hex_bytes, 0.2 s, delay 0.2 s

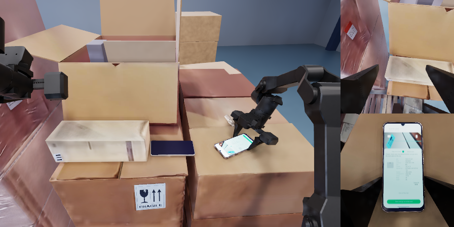R 283 498 546, -38 91 -14, -45 -5 89, 70. L -341 232 436, -9 65 75, 99 0 12, 86. Camera 514, 0 56 83, 100 0 0

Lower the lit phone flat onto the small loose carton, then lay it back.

9128266B87B080489BA99800800800800800800000
